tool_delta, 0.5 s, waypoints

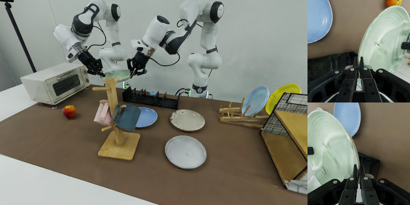R -317 307 855, 66 74 -15, -72 67 17, 5. L -133 295 814, -52 84 12, -82 -54 19, 5. Camera 529, 0 51 86, 100 0 0

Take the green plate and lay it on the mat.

R501499500500501500495 L500502500501500501529
